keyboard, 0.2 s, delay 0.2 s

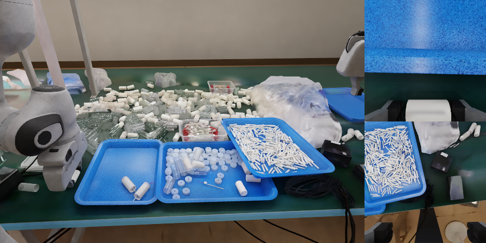R 445 196 457, 0 100 -3, 100 0 -8, 78. L -329 485 481, -4 100 -2, 6 -2 -100, 49. Camera 498, 0 52 86, 100 0 0

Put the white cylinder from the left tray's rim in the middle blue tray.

L> x5
